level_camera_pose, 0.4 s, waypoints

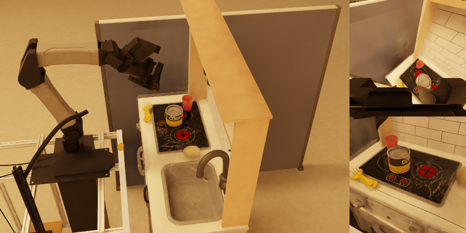R -89 852 1160, 49 63 60, 78 -1 -62, 63. Camera 1074, 0 65 76, 100 0 0
R478713540549563560578499438063

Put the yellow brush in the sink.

R472725548522565573595501470062
